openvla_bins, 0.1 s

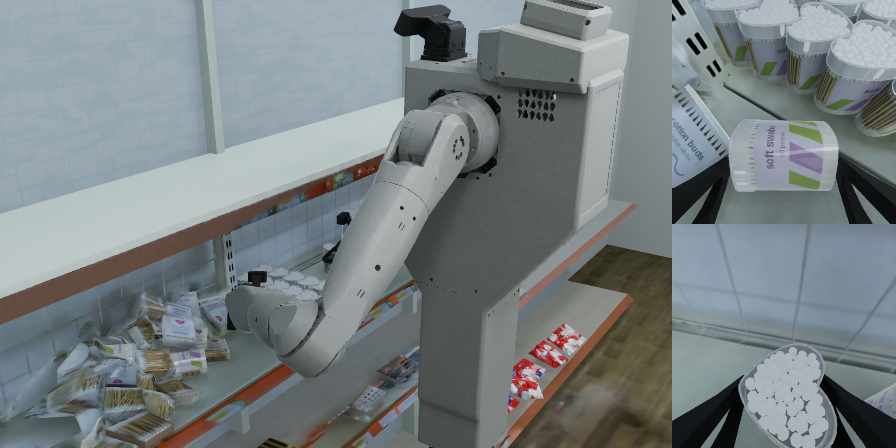R -15 88 2273, -82 28 50, 41 -33 85, 61. L -186 236 1920, 4 31 95, 100 3 -6, 87. Camera 913, 0 -94 -34

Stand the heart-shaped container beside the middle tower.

131 126 125 128 128 128 254 128 128 128 128 128 128 220
